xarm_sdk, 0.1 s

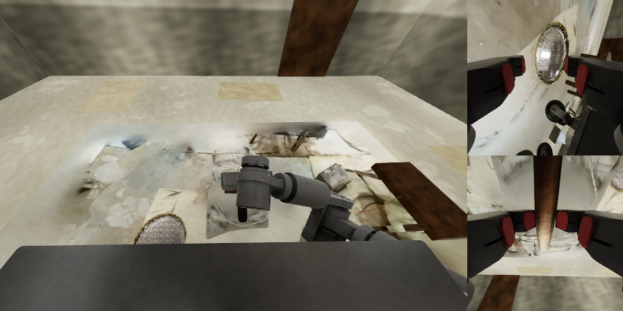R 516 -61 382, 37 0 -93, -2 100 -1, 23. L 217 553 114, 63 -43 -64, 52 -37 76, 106. Base. Camera 137 -1 1061, 67 -3 -74, -2 -100 2
right.set_servo_cartesian([515.7, -60.6, 381.9, -179.5, 21.8, -178.5])
right.set_gripper_position(184)
left.set_servo_cartesian([216.9, 552.6, 113.6, 130.1, -0.6, 55.2])
left.set_gripper_position(850)
base.move(0.0, 0.0, 0.0)

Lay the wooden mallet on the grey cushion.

right.set_servo_cartesian([514.9, -48.3, 381.9, -179.5, 22.3, -179.1])
right.set_gripper_position(111)
left.set_servo_cartesian([217.0, 552.8, 113.5, 130.1, -0.6, 55.2])
left.set_gripper_position(849)
